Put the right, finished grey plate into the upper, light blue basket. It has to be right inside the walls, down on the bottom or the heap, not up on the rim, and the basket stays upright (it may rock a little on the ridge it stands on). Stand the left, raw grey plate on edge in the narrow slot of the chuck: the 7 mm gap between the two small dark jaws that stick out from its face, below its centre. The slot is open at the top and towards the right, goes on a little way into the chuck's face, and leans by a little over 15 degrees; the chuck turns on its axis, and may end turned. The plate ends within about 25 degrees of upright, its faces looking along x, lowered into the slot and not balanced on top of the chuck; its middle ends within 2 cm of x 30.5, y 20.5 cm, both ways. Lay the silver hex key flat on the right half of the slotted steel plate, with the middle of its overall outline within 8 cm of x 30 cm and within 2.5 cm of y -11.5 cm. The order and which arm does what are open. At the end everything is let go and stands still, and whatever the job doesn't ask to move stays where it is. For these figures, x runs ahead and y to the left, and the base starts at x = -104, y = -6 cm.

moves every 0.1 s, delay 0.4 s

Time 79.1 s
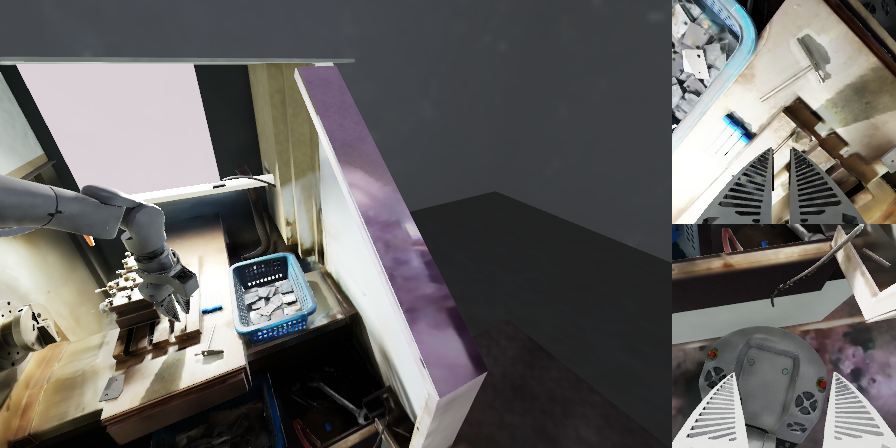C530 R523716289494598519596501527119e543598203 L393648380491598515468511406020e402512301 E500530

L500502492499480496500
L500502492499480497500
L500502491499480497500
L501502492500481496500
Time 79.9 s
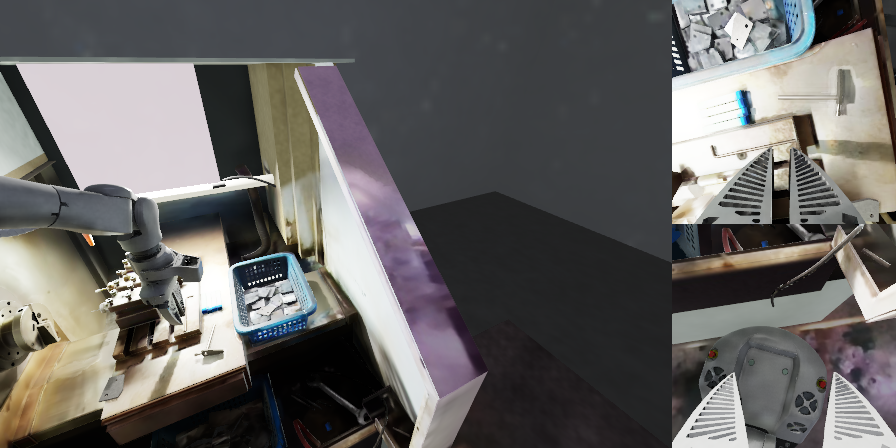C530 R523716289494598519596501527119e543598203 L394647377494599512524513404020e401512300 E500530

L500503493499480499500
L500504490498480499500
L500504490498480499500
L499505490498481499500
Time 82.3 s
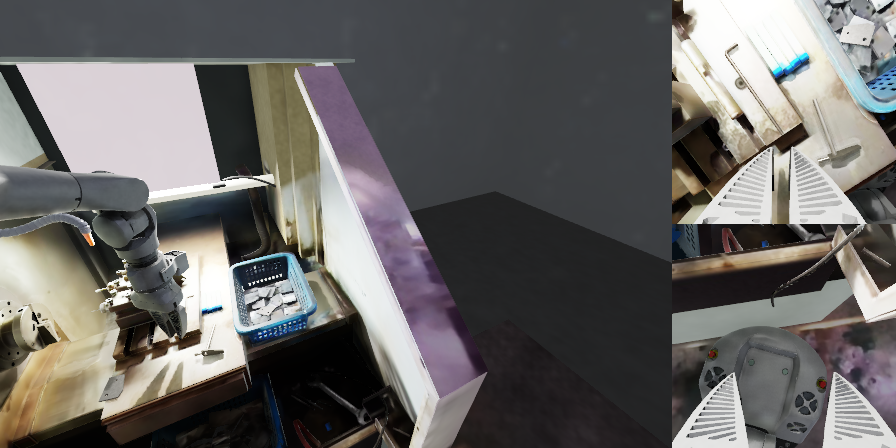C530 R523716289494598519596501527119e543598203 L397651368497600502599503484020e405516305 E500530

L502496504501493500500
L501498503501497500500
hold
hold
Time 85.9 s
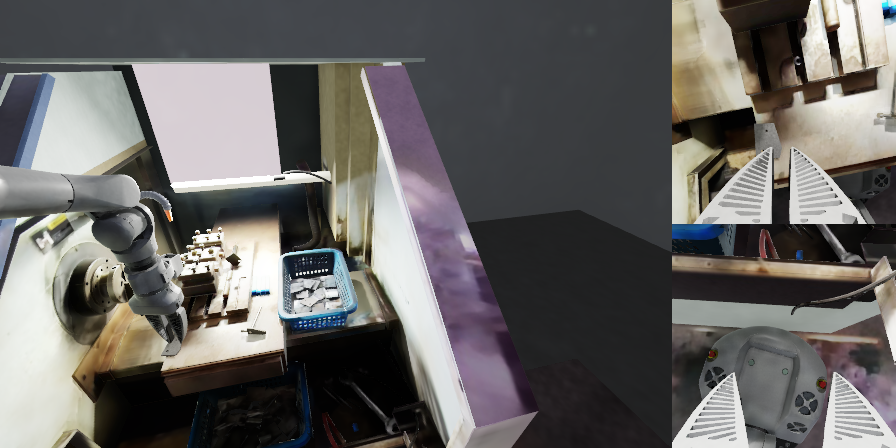C531 R523717288494598519596501528119e544599202 L397652364498600500600502500020e405517304 E500530

hold
hold
hold
hold
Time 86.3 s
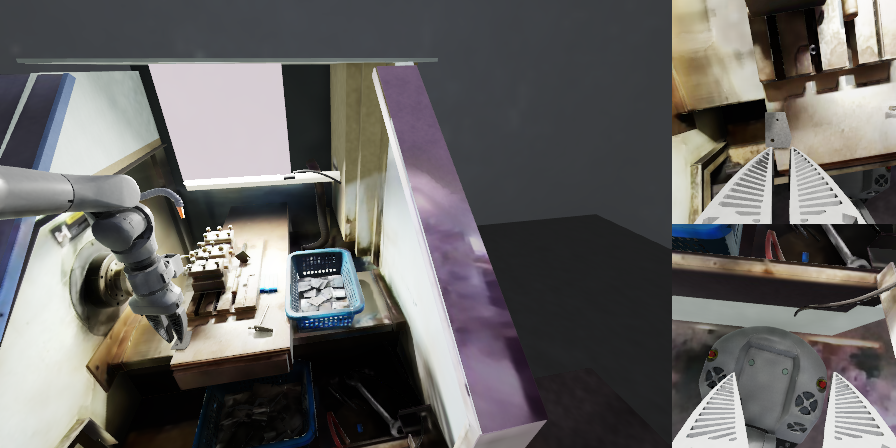C531 R523717288494598519596501527119e544599202 L397652365498600500600502500020e406517305 E500530

L499501500500500500534
L499502501500500500534
L499503501500500500517
L498503501
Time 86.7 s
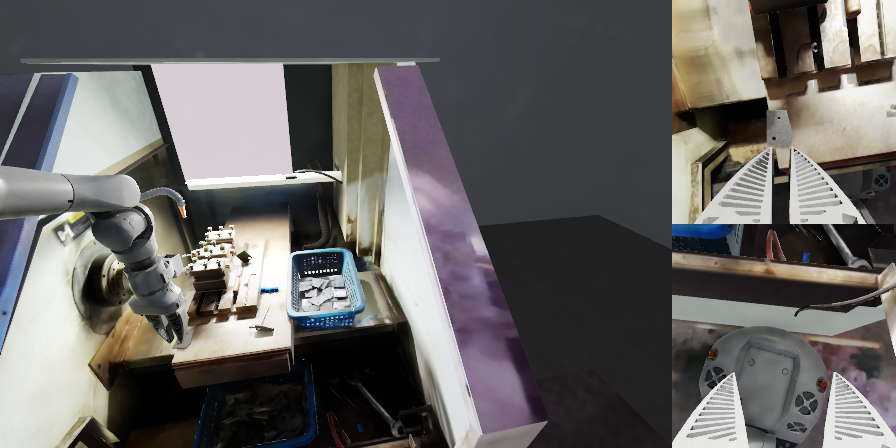C531 R523717288494598519596501527119e543599202 L398652365498600500600502499020e406517305 E500530

L498504501e507499505
L498504501e508499506
L502499506
L501500505
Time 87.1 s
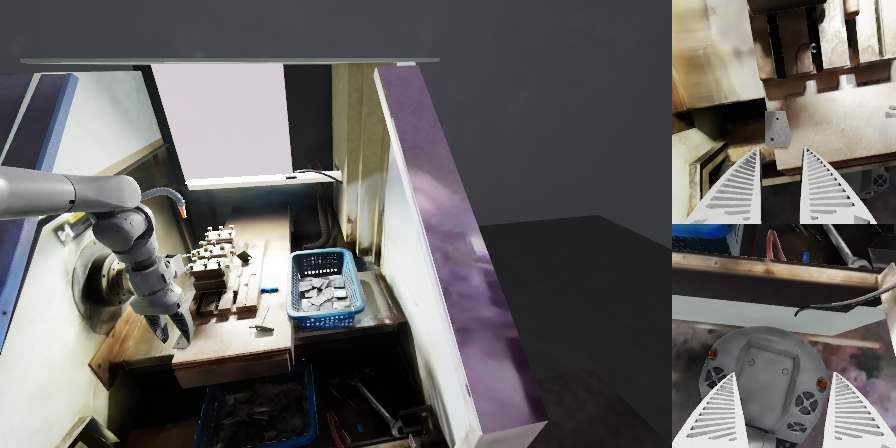C531 R523717288494598519596501527119e543599202 L398653366499600500600501500053e407517306 E500530

L500502502
L499503501
L498503501
L498503501
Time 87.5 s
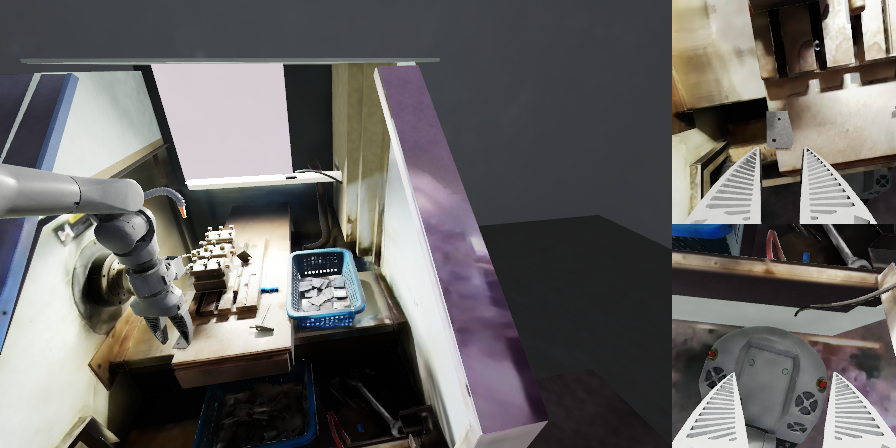C531 R523717288494598519596501527119e543599202 L398654366498600500600502499053e408517307 E500530

L498504501
L498504501e507501505
L497503501500500500500e508500505
L501500505
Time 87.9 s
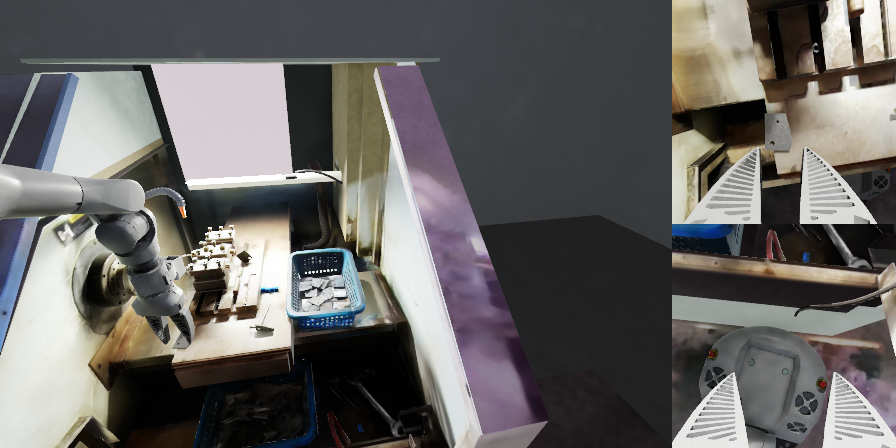C531 R523717288494598519596501527119e543599202 L398655367499600500600501500053e409517308 E500530

L501501505
L500502502
L500503501
L499503501
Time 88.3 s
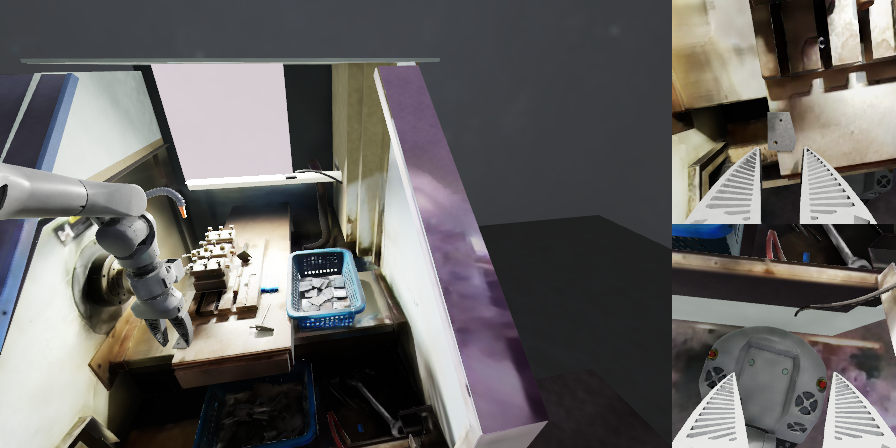C531 R523717288494598519596501527119e543599202 L397656367498600500600502499053e411518309 E500530

L499503501
L499504501
L498504501
L498503501
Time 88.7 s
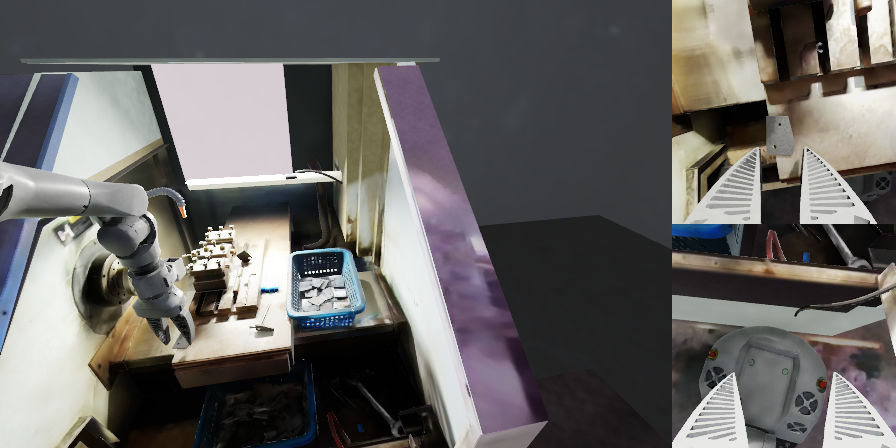C531 R523717288494598519596501527119e543599202 L397657367499600500600501500053e412518310 E500530

L498503501
L498503501
L498503500
L498503500e506501504
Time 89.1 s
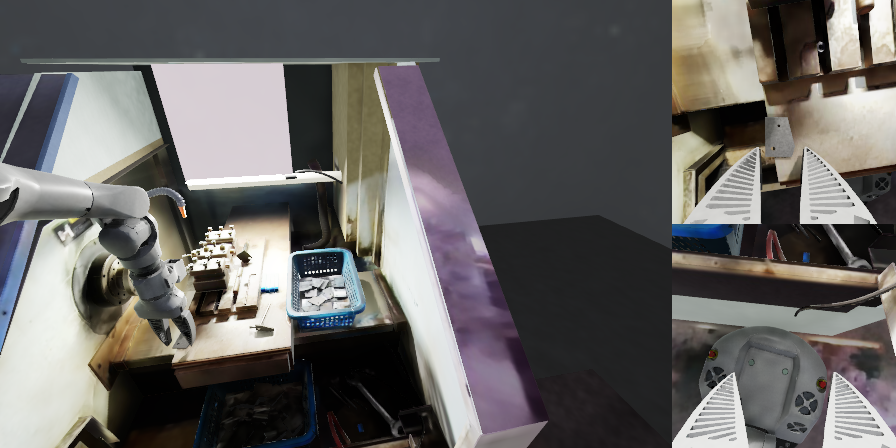C531 R523717288494598519596501527119e543599202 L397658368499600500600501500053e412519310 E500530

L499504500e506501504
L503501505
L502502503
L501503501
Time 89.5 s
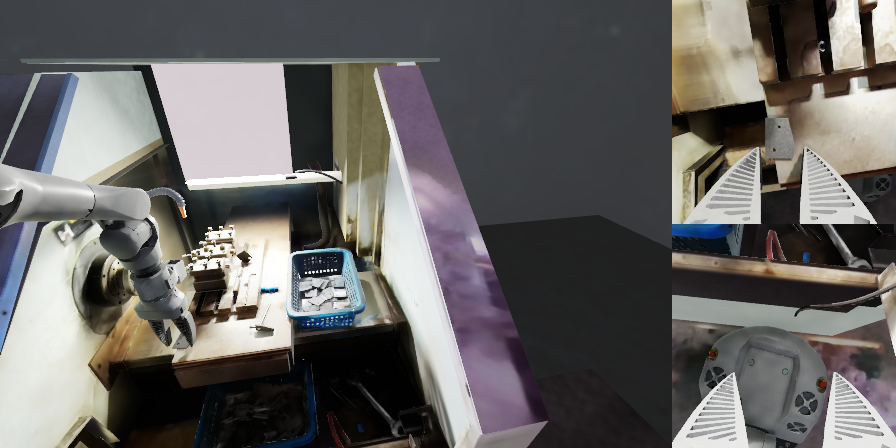C531 R523717288494598519596501527119e543599202 L396660366498600499600502500053e413520311 E500530

L501503500
L501503501
L501503501
L500500500
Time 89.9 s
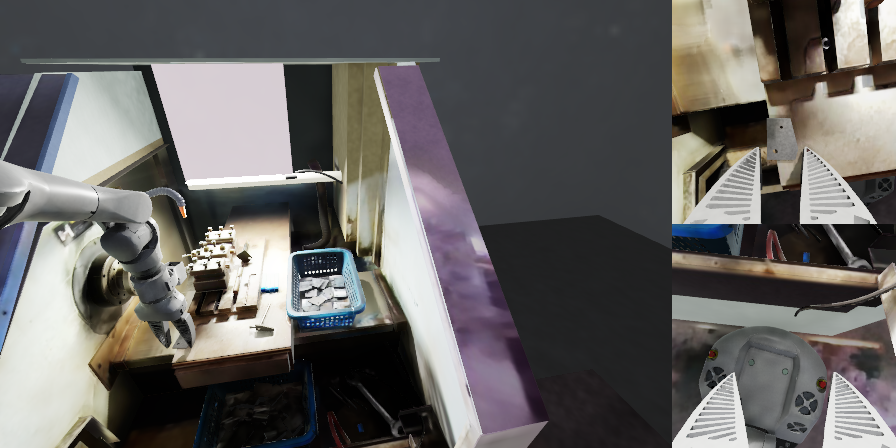C531 R523717288494598519596501527119e544599202 L396661368499600500600501500053e414521311 E500530

hold
hold
hold
L500501501500500500472
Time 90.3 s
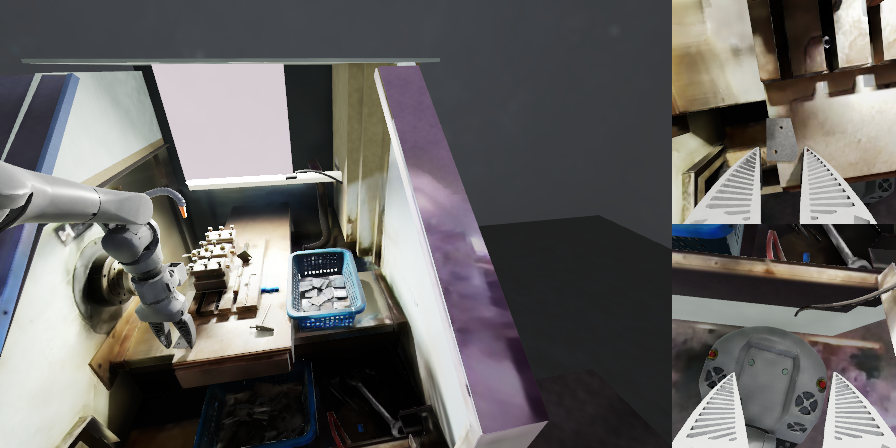C531 R523717288494598519596501527119e543599202 L397661368499600500600501500053e415521312 E500530

L500501502500500500472
L500501502500500500488
L500501501500500500488
L500501500500500500488
hold
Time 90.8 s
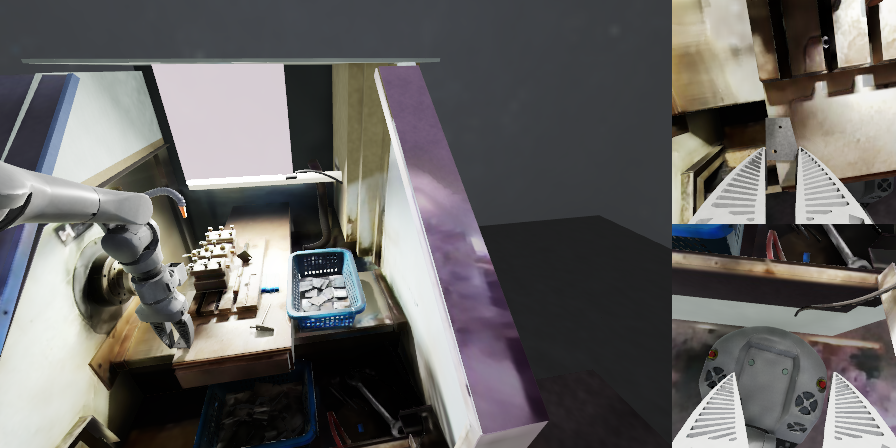C531 R523717288494598519596501527119e543599202 L397661368499600500600501500039e415521312 E500530

L500488500
L500475500
L500471500
L500473499
L500484499
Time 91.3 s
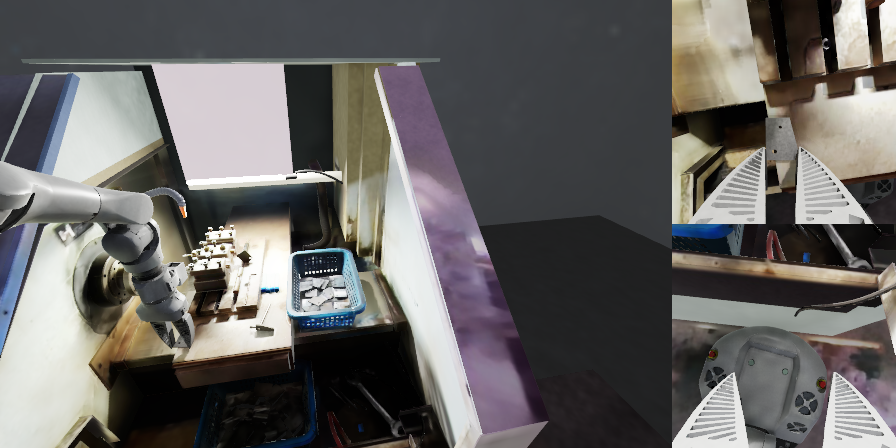C531 R523717288494598519596501527119e543599202 L397660368499600501600501500039e414520311 E500530

L500494499
L500500498
L500500497
L501500497
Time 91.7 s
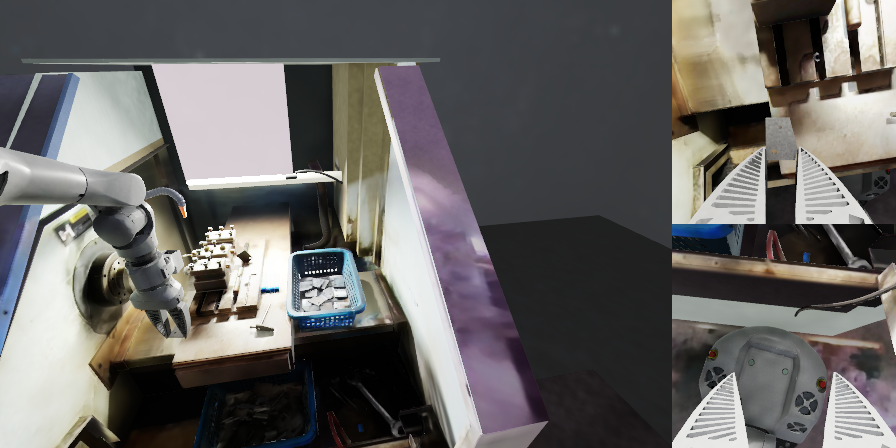C531 R523717288494598519596501527119e543599202 L397650369499600501600501500039e413514309 E500530

L500500498
hold
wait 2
L496499504503496500490
L492497508505492500490
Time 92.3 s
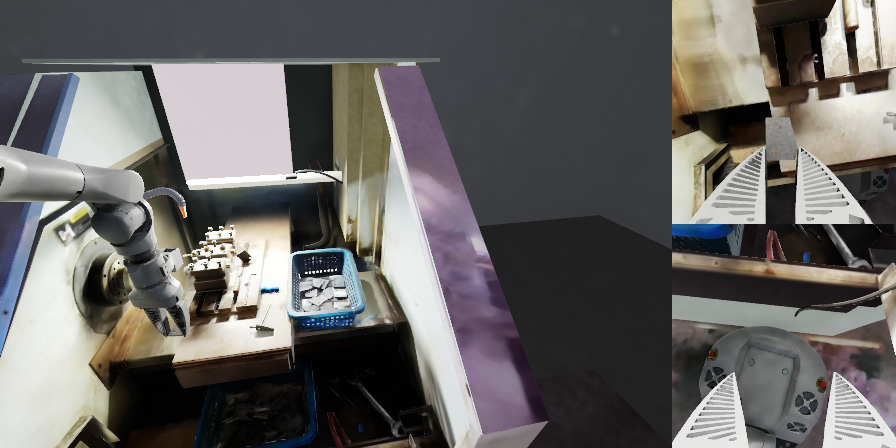C531 R523717288494598519596501527119e543599202 L397650368499600501600501500039e412513309 E500530

L492497509505493500490
L492497510506493500490
L491496512507491499490
L489495513508490499490
L492497509506493500490
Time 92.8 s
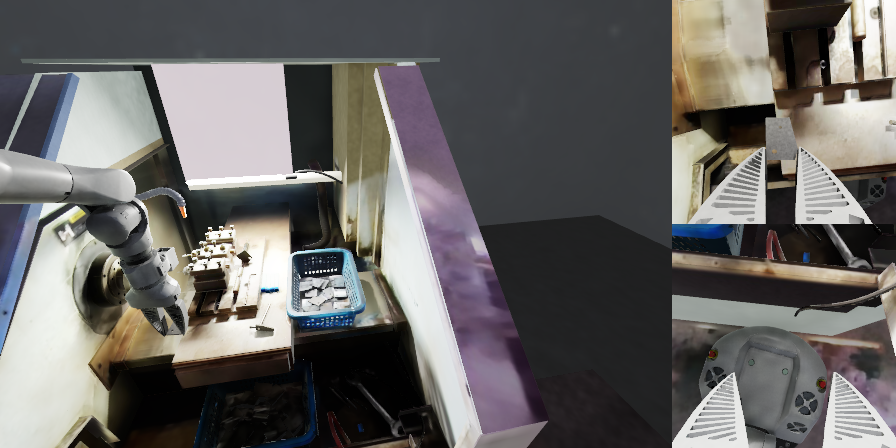C531 R523717288494598519596501527119e543599202 L394649370499600505600501507039e409513306 E500530

L493497509505493499490
L492496512506491499490
L489496513508489500490
L493497509506493500490
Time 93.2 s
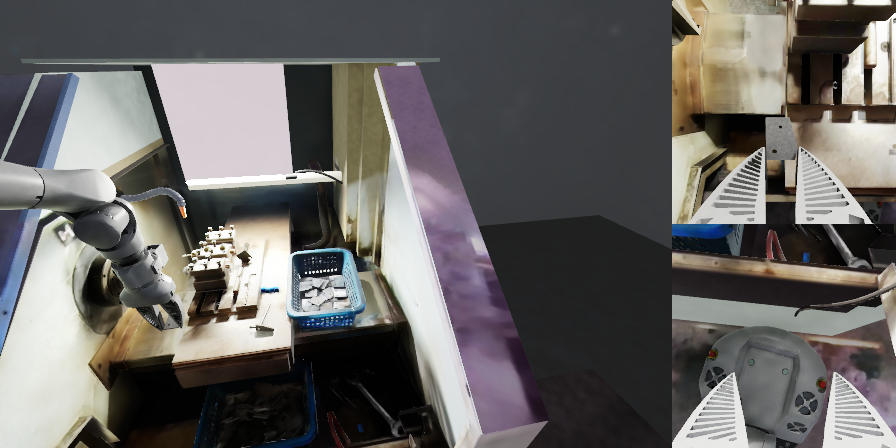C531 R523717288494598519596501527119e543599202 L391648373498599513598500519039e403512301 E500530

L492496508505493499490
L491495511507491499490
L489495513508489499490
L493497509505492499490
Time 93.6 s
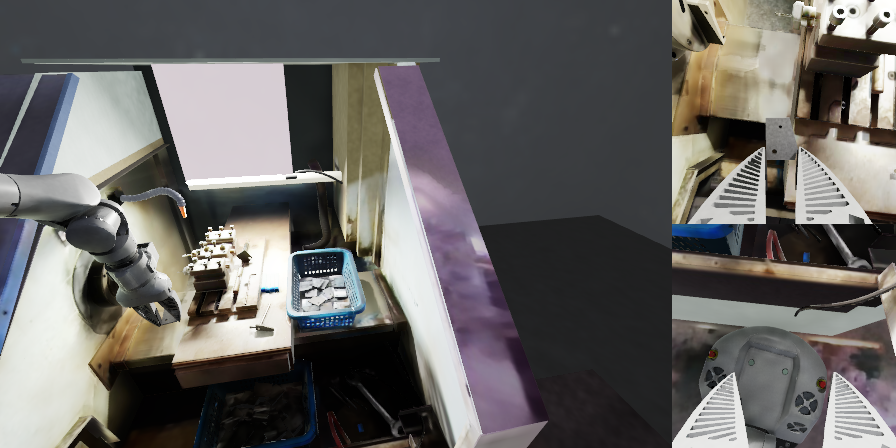C531 R523717288494598519596501527119e543599202 L388647377496598521595497530039e398511296 E500530

L492497509505493500490
L491496511507491500490
L490495512508490499490
L493496508505493499490
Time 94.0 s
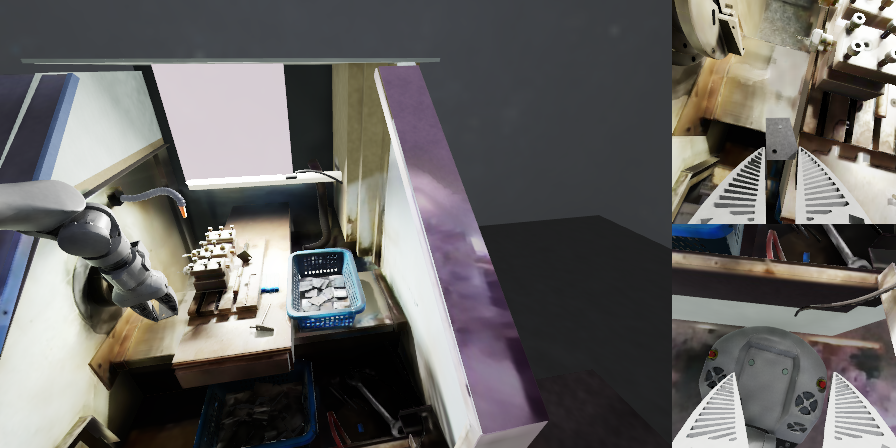C531 R523717288494598519596501527119e543599202 L384646380495596528591493541039e394512291 E500530

L492496508505492499490
L491495511507490500490
L489495512507490500490
L493496509505493499490e499498498
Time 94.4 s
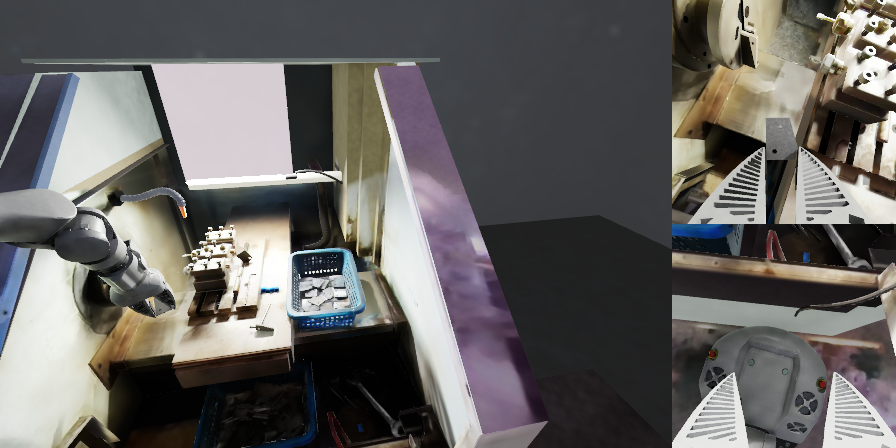C531 R523717288494598519596501527119e543599202 L381644384492593535586489550039e391513287 E500530

L493497509506492499490
L493492516509490498490
L492494513509490498490
L492498510510489497490
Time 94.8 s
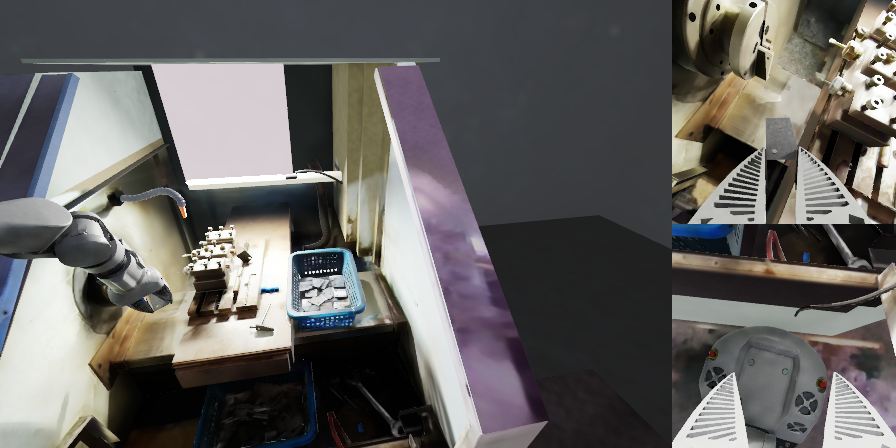C531 R523717288494598519596501527119e543599202 L377644386487591540579485560039e389514284 E500530

L493501511512487495490e495507494
L494502511513486493490e496507495
L495498514514487493490
L496500512514487493490
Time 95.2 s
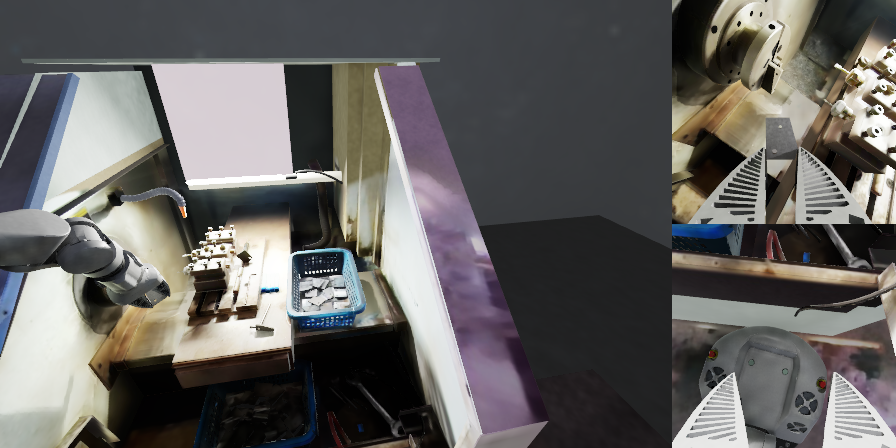C531 R523717288494598519596501527119e543599202 L374642392483585550570475567039e387516282 E500530

L495505507513487493490
L495506507513487494490
L494507506512487494490
L495507506512488494490
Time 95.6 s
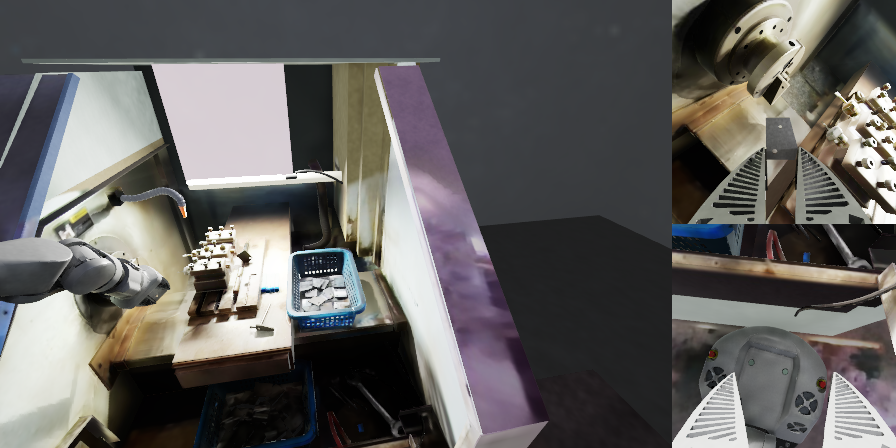C531 R523717288494598519596501527119e543599202 L372642397481576562553454572039e386520280 E500530

L496507506512488494490
L496509505512488494490
L496509505512488494490
L494518497510487494490
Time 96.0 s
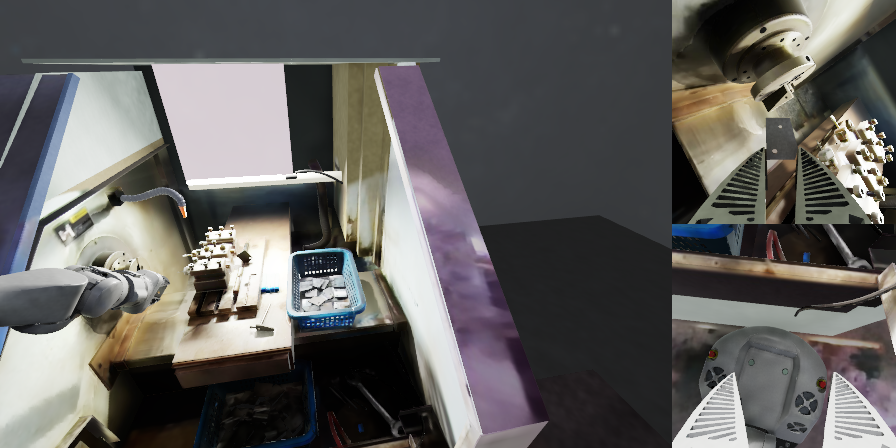C531 R523717288494598519596501527119e543599202 L371642401476565572534436569039e386526281 E500530

L489530487509486493490
L489535486508489493490e500557480
L490536487508492493490e502553481
L489537487507494494490e504547483
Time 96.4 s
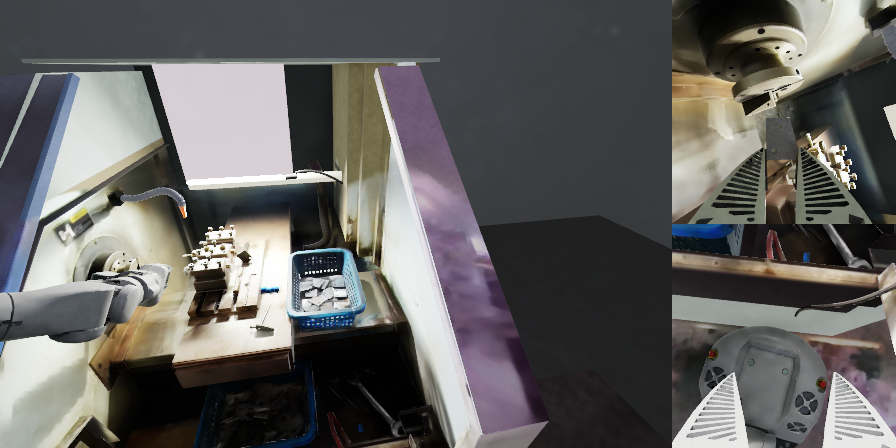C531 R523717288494598519596501527119e543599202 L371636410470550581517419557039e386536281 E500530

L493537486504496495490e504535488
L499531490501500497490
L501514501503502498490
L498504506504502498490
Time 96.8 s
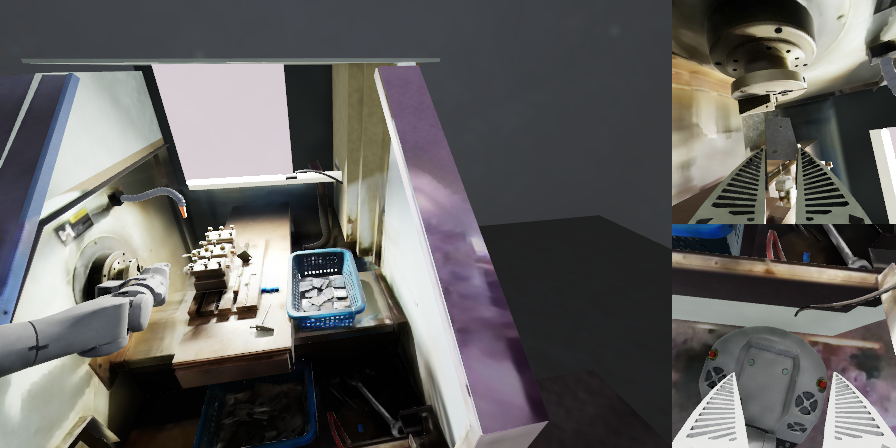C531 R523717288494598519596501527119e543599202 L367639412465540585503410544039e386550277 E500530

L499505505503501497490
L499504505503501498490e503515493
L500505503503501498490e503517492
L501515497501502499490
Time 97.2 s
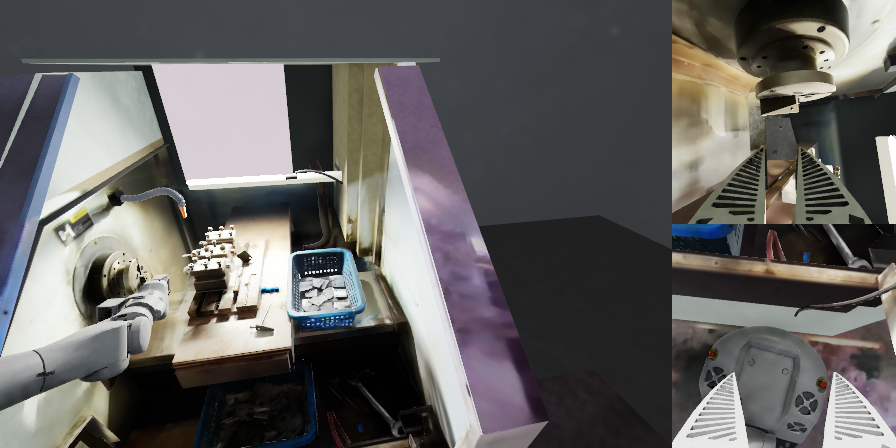C531 R523717288494598519596501527119e543599202 L367646411468538587501409541039e388558275 E500530

L501511499501502499490
L499502504503501499490
L499500504e503512494
L499501503502501499490e503513492
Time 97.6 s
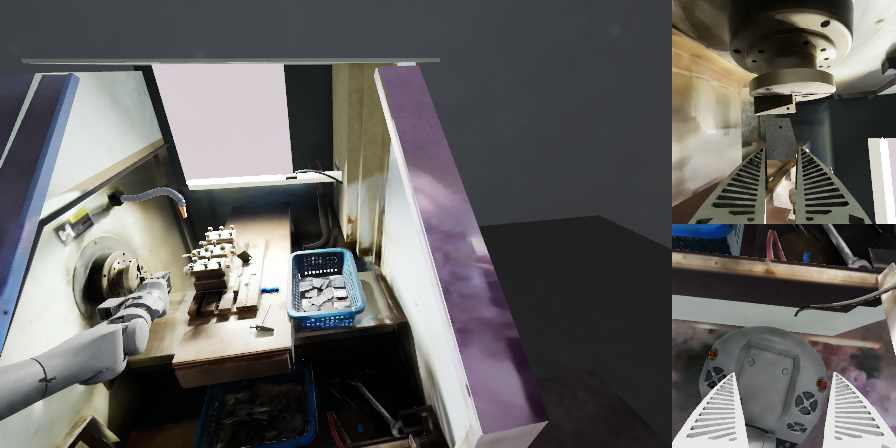C531 R523717288494598519596501527119e543599202 L367647413470535589498407537039e388562273 E500530

L502511497
L501509498500501500490
L500500503502501500490
L499500503e504512494
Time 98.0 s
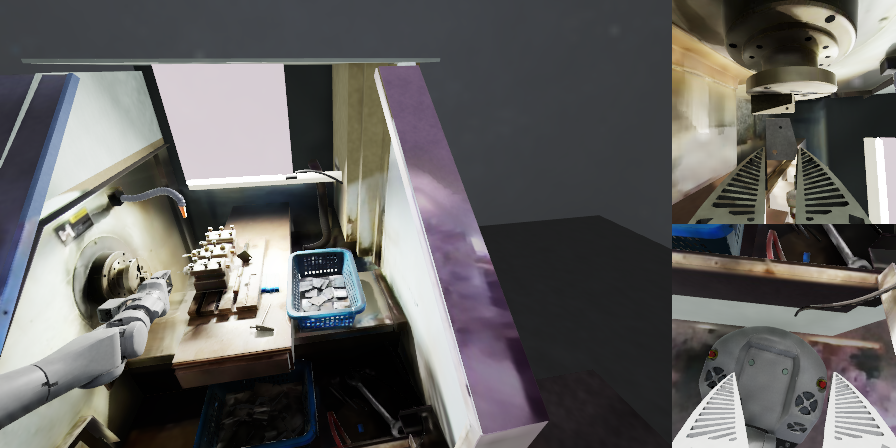C531 R523717288494598519596501527119e543599202 L366646415472532591498405532039e390565272 E500530

L500500503502501500490e504514492
L502512497
L502509499500501499490
L499500503502501499490
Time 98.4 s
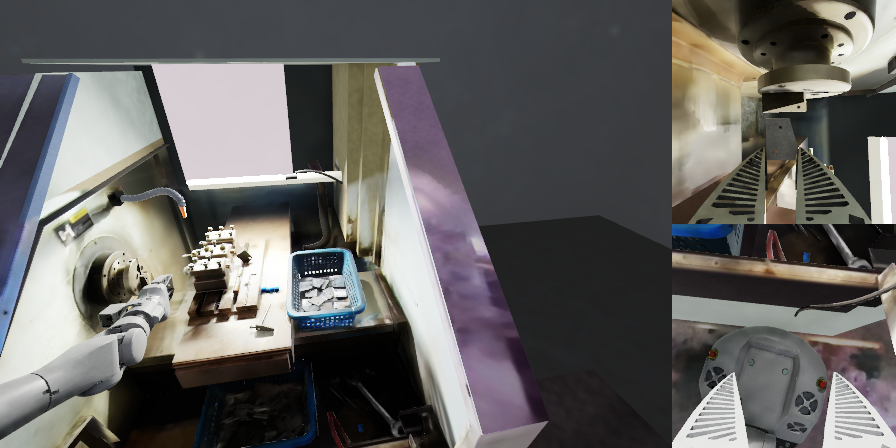C531 R523717288494598519596501527119e543599202 L366645417473530592498405530039e391569271 E500530

L499498504e504509497
L499498504502501500490e504510497
L502508499
L501505499
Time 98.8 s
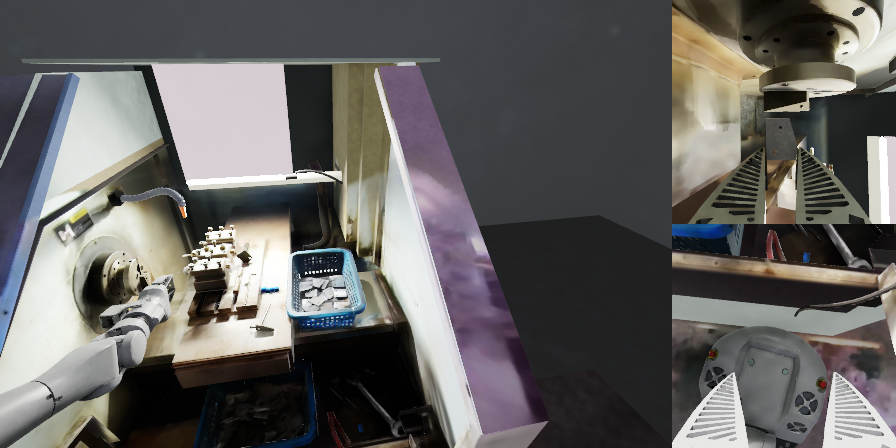C531 R523717288494598519596501527119e543599202 L367649416475530592496405530039e392572270 E500530

hold
hold
L499498500
hold
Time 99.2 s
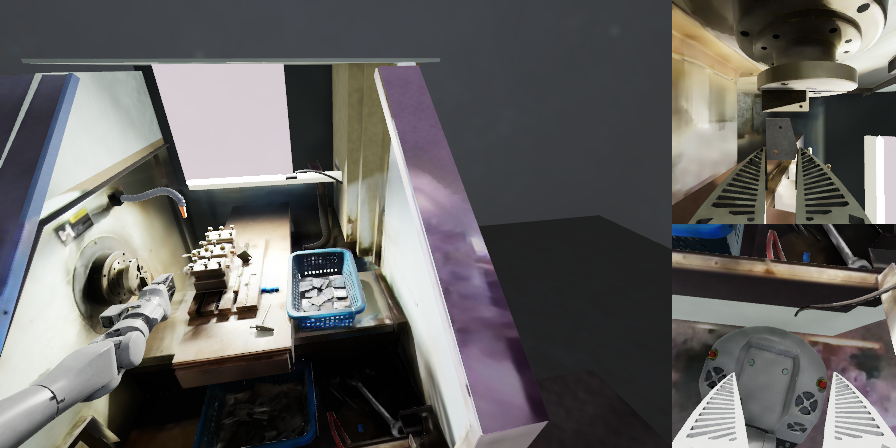C531 R523717288494598519596501527119e543599202 L366649417476529593496404528039e393574270 E500530

hold
hold
L499499501500501500490
L499498501501502499490
L497497501501503500490
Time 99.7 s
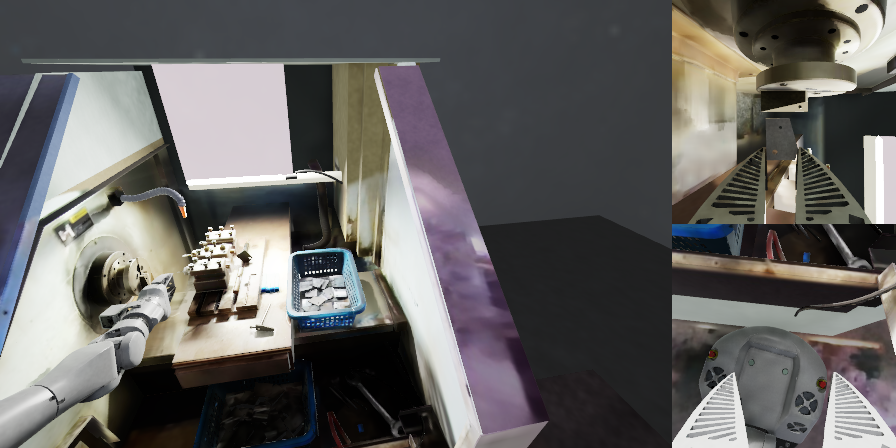C531 R523717288494598519596501527119e543599202 L366649417476528593496404528039e393574270 E500530

L497498501
L497498501500502500490
hold
L497499500500502499490e501504496
L497500500e501504496
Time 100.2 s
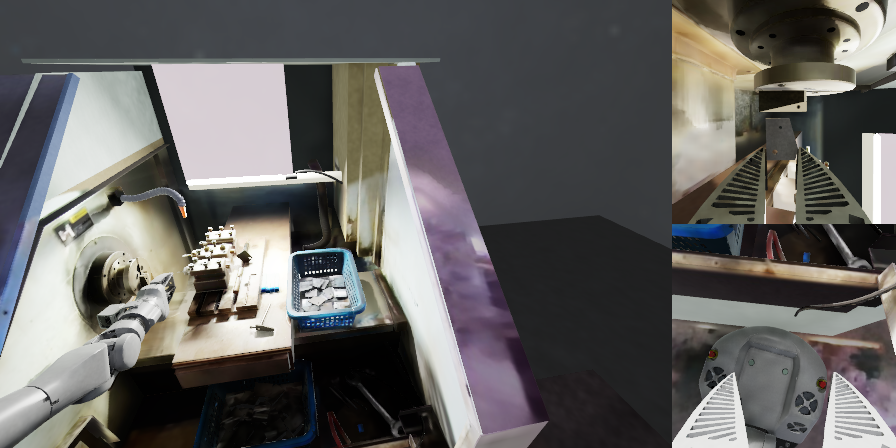C531 R523717288494598519596501527119e543599202 L366648417478527594497404527039e393574269 E500530

L500509496
L501505498
L499502499
L498503499
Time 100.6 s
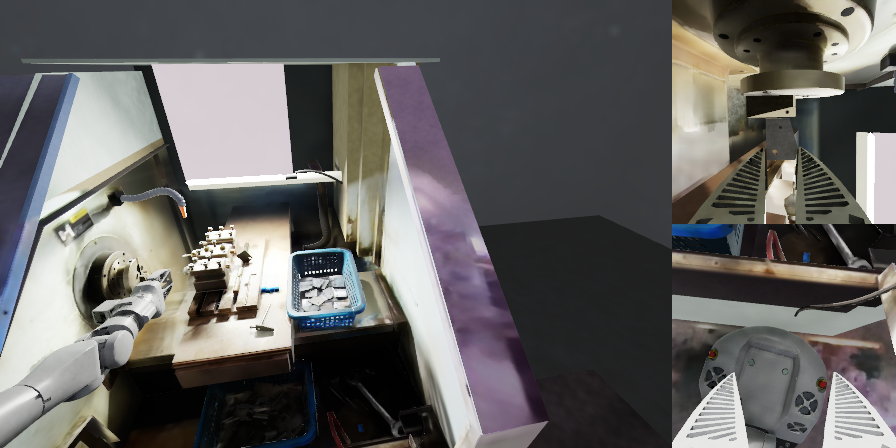C531 R523717288494598519596501527119e543599202 L364646418481526595497404526039e392573269 E500530

L497503498
L497501498
L497500499
L498501499
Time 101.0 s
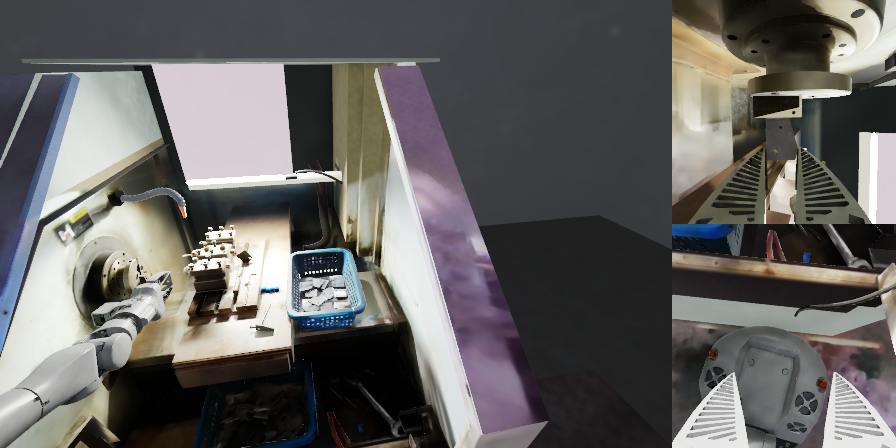C531 R523717288494598519596501527119e543599202 L364648417481527594497404527039e392574269 E500530

L497500499
L497500499
L497500498
L497501498
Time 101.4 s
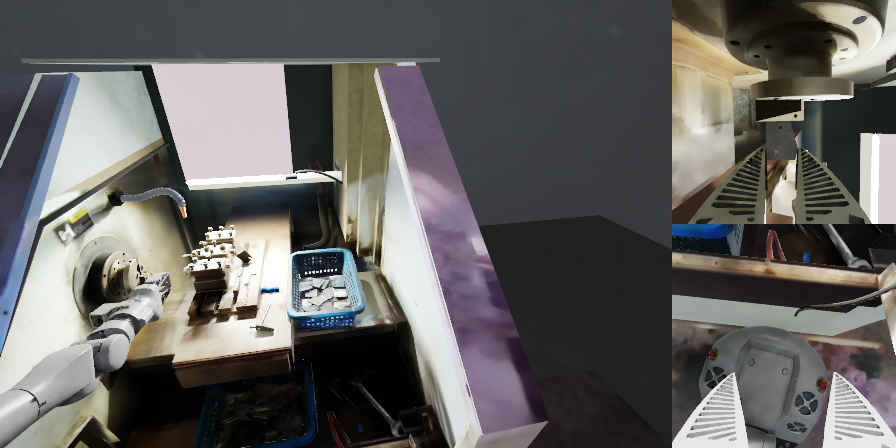C531 R523717288494598519596501527119e543599202 L363648417481528594497404528039e392574269 E500530

L497501499
L497500500
L496500499
L496500500e501504498
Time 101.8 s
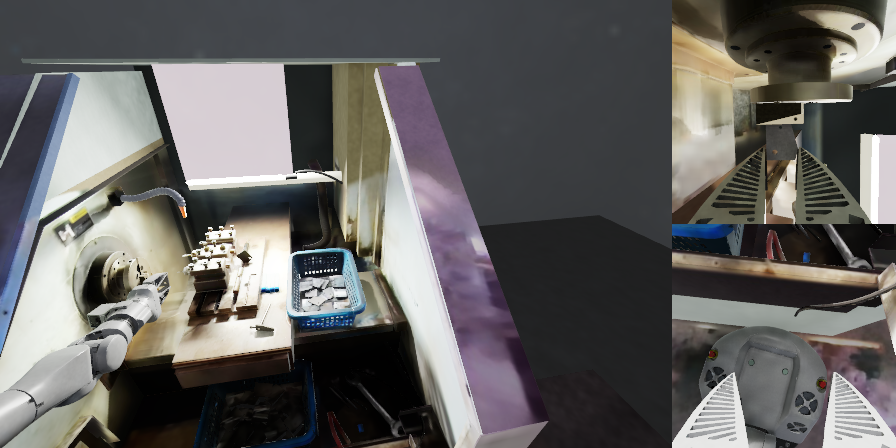C531 R523717288494598519596501527119e543599202 L363648416481527594498404528038e392573268 E500530

L496500500e501504498
L500506498
L500504498
L498503499
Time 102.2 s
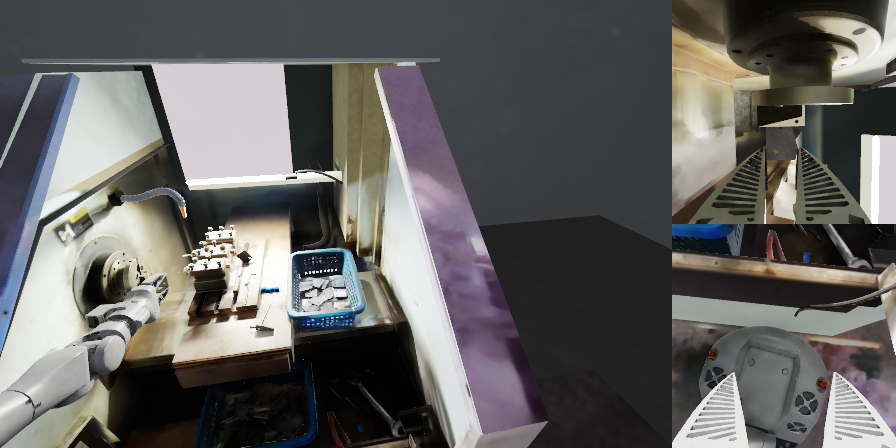C531 R523717288494598519596501527119e543599202 L360646417481526595498404526039e392573268 E500530

L498503499500501500490
L497501499
L498500500
L498500500
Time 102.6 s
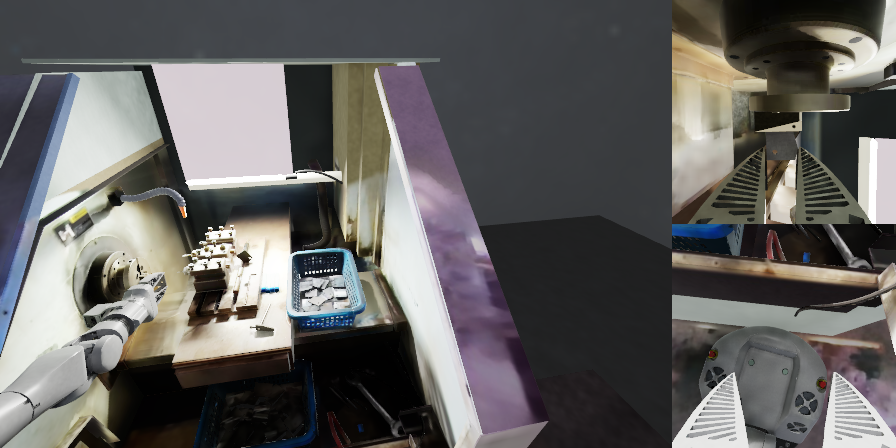C531 R523717288494598519596501527119e543599202 L360648416481527594497404527039e392574268 E500530

L498500500
L498500500
L498500500
L497500500
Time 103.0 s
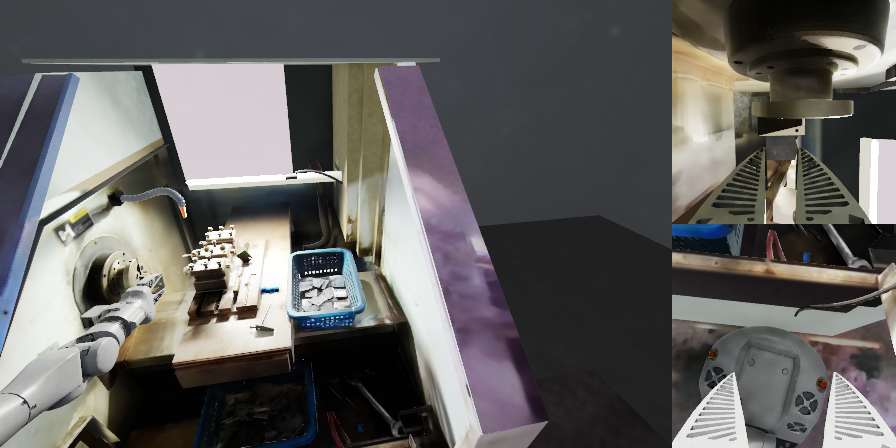C531 R523717288494598519596501527119e543599202 L359648415482527595497404527039e392574268 E500530

L497500500
L497500500
L498500500
L498500500
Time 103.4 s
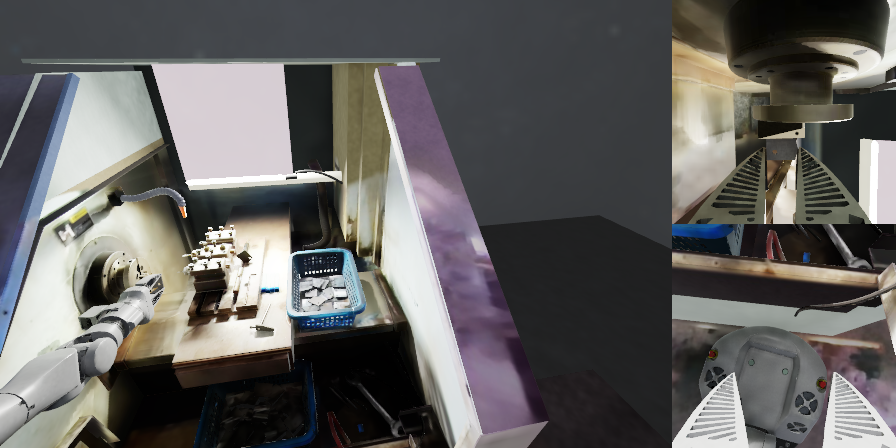C531 R523717288494598519596501527119e543599202 L358648415482527595497404527038e392574268 E500530

L497500500
L497500500
L498500501
L498500501
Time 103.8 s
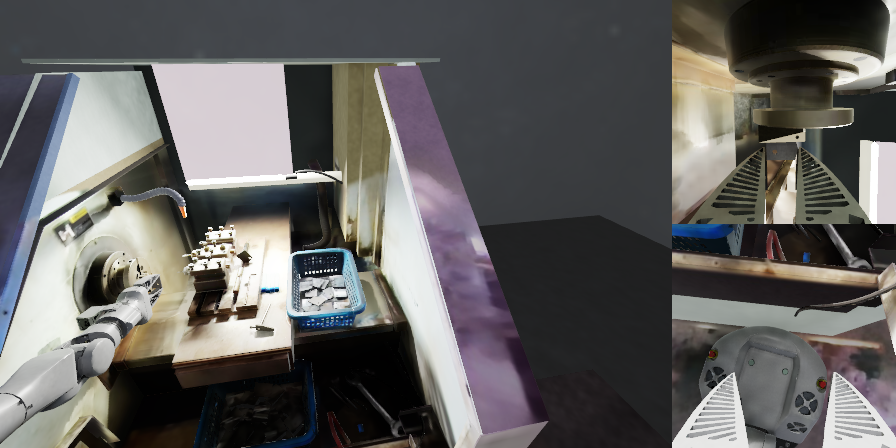C531 R523717288494598519596501527119e543599202 L357648415482527595497404527038e392574269 E500530

L498500500
hold
hold
hold
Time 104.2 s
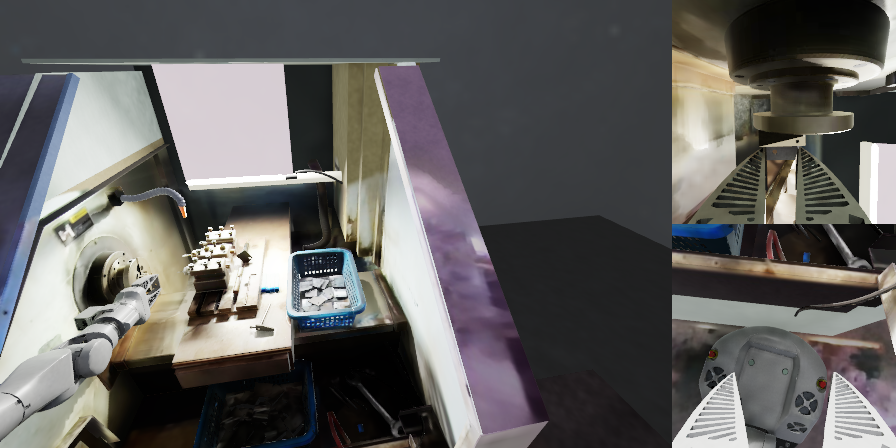C531 R523717288494598519596501527119e543599202 L355648415482527595497404527038e392573269 E500530

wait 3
L500500501500500499516
L500500500500500499516
L500501500500500500512
hold
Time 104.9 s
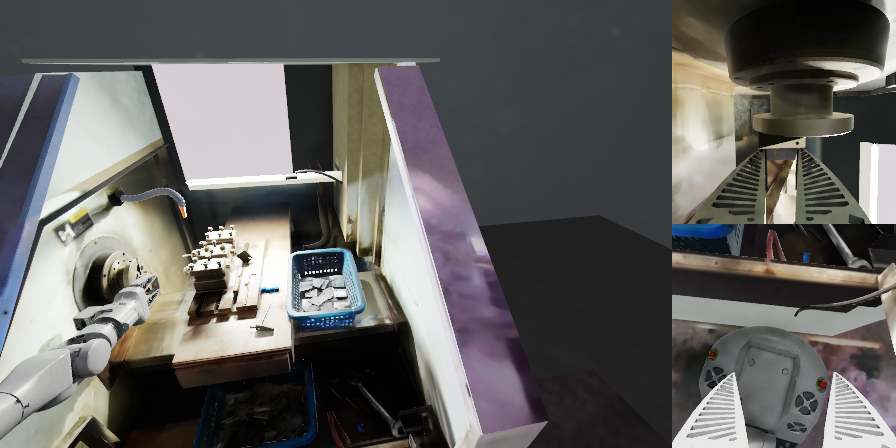C531 R523717288494598519596501527119e543599202 L355648415482527595497404527038e392573270 E500530

hold
hold
hold
L503498496
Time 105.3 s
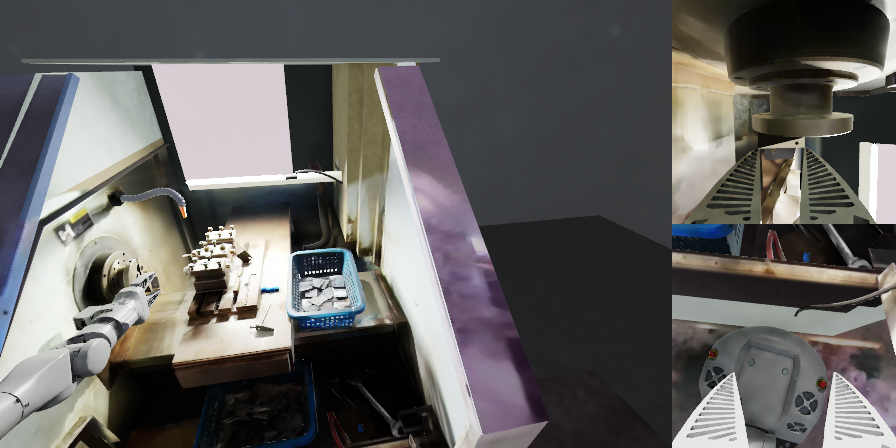C531 R523717288494598519596501527119e543599202 L355648415482527595497404527052e392573269 E500530

L507496491
L507498487
L507500485
L506500486
L512490476
L518480467
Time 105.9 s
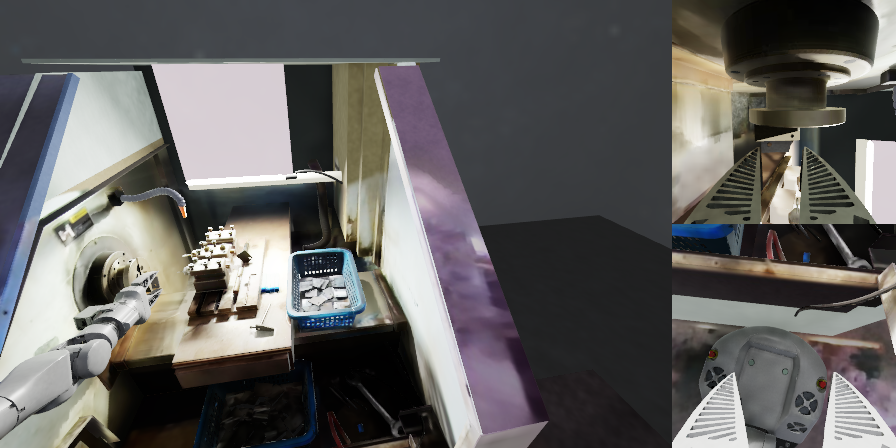C531 R523717288494598519596501527119e543599202 L358646413483526595497404526052e390572265 E500530

L518484468
L514490475497501500500e492491469
L506495486e498500480
L504512489
